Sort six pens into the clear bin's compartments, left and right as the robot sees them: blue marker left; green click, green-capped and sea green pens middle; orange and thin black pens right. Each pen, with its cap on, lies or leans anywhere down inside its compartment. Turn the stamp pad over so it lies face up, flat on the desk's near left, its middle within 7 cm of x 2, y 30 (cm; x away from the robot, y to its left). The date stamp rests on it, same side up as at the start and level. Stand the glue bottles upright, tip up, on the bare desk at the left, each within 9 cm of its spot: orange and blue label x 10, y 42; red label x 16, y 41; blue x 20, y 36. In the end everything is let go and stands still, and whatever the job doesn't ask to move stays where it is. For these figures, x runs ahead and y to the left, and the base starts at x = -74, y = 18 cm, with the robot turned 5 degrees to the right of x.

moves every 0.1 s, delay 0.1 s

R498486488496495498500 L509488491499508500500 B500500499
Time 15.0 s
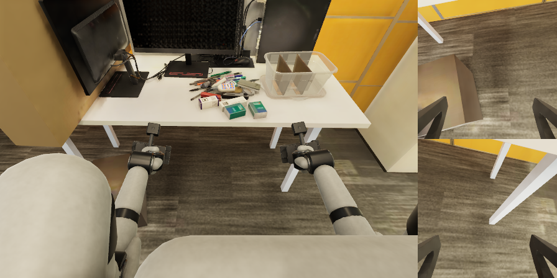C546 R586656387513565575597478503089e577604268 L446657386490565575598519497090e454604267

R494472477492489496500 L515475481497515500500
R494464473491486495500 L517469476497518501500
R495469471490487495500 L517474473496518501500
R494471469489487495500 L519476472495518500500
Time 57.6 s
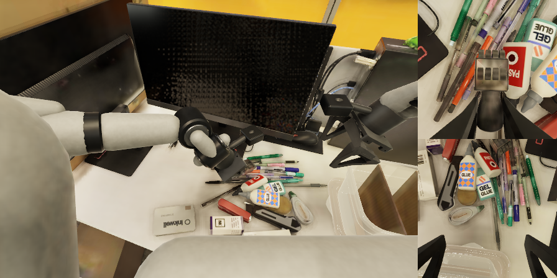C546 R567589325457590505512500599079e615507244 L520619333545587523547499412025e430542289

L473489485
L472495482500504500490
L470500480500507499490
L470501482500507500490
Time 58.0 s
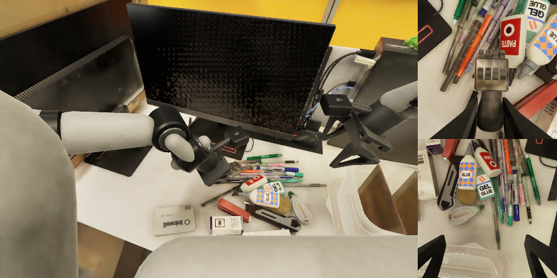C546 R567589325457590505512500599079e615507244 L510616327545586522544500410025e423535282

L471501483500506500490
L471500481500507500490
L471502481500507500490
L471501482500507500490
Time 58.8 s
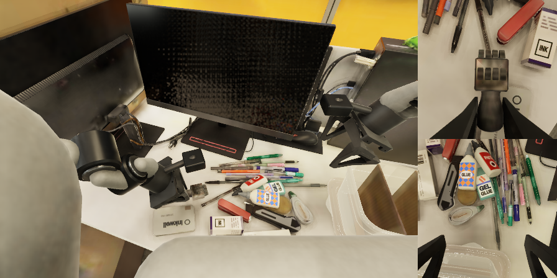C546 R567589325457590505512500599079e615507244 L486617313548587513525500403025e415520258

L471503480499507501490
L478512487500505501490
L488518491500503500490
L493520490
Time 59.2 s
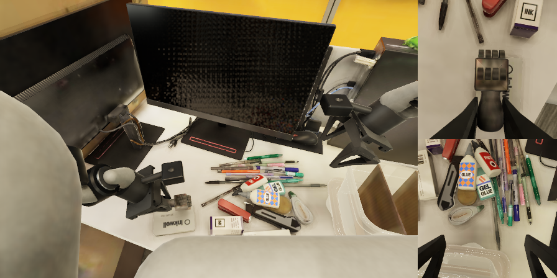C546 R567589325457590505512500599079e615507244 L475620307549587510518501402025e415516250

L496516491499503499490
L498513495500503500490
L500509495
L503508496
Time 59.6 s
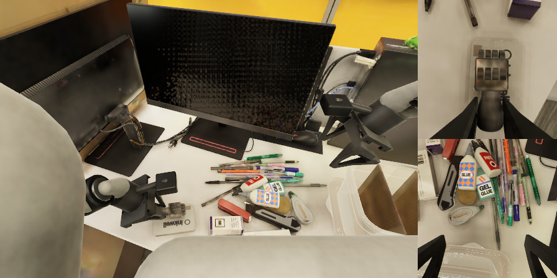C546 R567589325457590505512500599079e615507244 L473625305548587509516501401025e414518251

L502509497
L503510497
L503509497
L503509497
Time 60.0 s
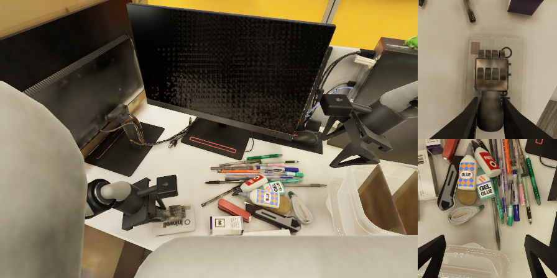C546 R567589325457590505512500599079e615507244 L473628305548587509517501401025e414519253

L503507497
L503504498
L503502498
L503502498
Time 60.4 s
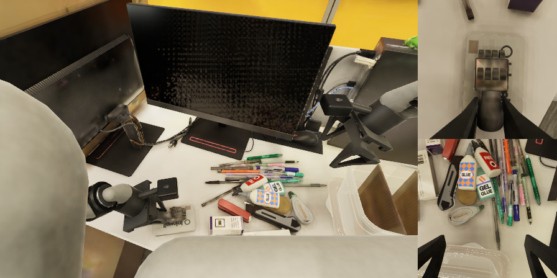C546 R567589325457590505512500599079e615507244 L473629305548587508516500401025e414520254

L503502498
L503502498
L501501498
L501501498
L500501498
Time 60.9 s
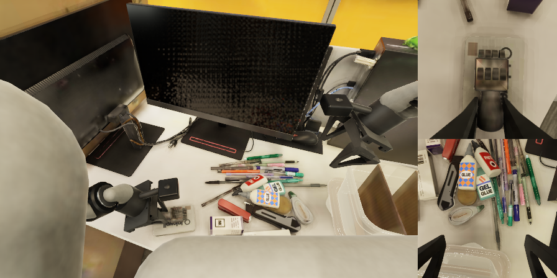C546 R567589325457590505512500599079e615507244 L474630305549587508515501401025e414521254

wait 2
L500501499499500500523
L500501499499500500523
L500500500500500500515
hold
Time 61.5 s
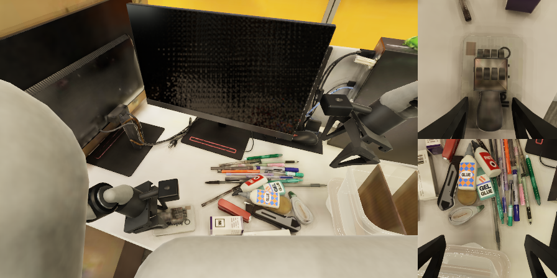C546 R567589325457590505512500599079e615507244 L474630304549587508515500401046e414520254

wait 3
L500478501
L501456501
L514451508502503498500
L526462512502505497500
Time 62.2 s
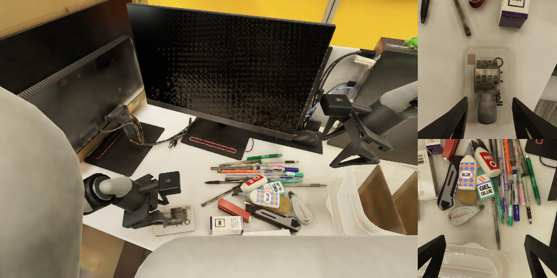C546 R567589325457590505512500599079e615507244 L476620304550586507513501401046e415516250

L535479510502507495500
L539489512503508495500
L537496510502507495500
L537497511502506495500
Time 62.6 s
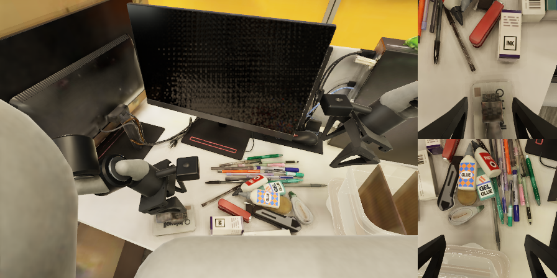C546 R567589325457590505512500599079e615507244 L489612307555583504504502400046e415516253

L536498512503506495500
L536498512503506495500
L536498511502506495500e509512530
L536498511502506496500e511512531
